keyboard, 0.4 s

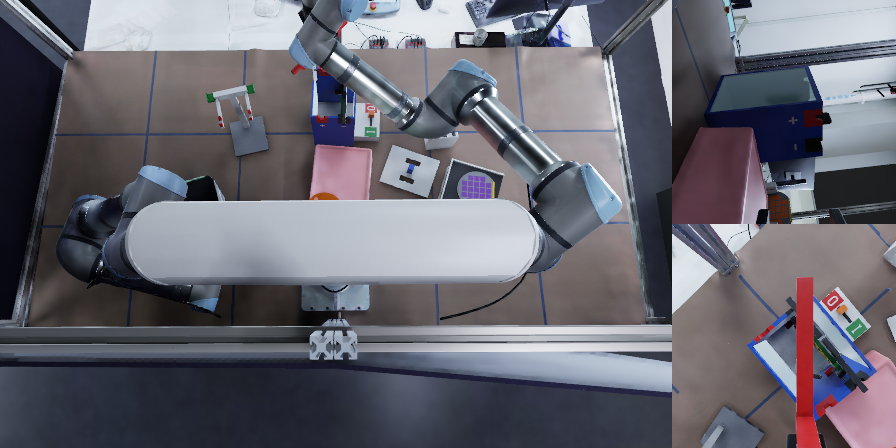R -59 1072 788, 0 100 -1, 74 -1 -67, 14. L -218 1435 380, 57 0 82, 9 -99 -6, 43. Camera 1607, -1 98 21, 100 1 0

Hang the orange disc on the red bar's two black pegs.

R> x14 L> d73 f44 s56 k2 e12 l3
